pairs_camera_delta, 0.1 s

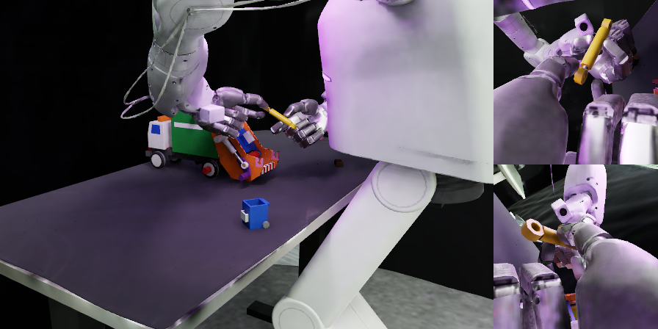R 83 -104 1040, -45 -4 -89, 50 -84 -22, 10, tips -35 -86 194, -33 -102 194, -18 -75 99, 1 -78 91, 19 -87 80. L 37 -123 1040, 99 12 10, -15 44 89, 26, tips -43 78 196, -41 112 196, -17 75 101, 3 76 93, 21 82 84. Camera 338, 0 -97 -26

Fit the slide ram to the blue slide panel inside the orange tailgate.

R: position x=+0 y=+0 z=+0 rotation rx=+0.1 ry=+0.0 rz=+0.0 grip=-10 thumb thumb_x=+0 thumb_y=+0 thumb_z=+0 index index_x=+0 index_y=+0 index_z=+0 | L: position x=+2 y=+1 z=+0 rotation rx=+0.2 ry=-0.2 rz=+0.0 grip=+2 thumb thumb_x=+0 thumb_y=+1 thumb_z=+0 index index_x=+0 index_y=+0 index_z=+0
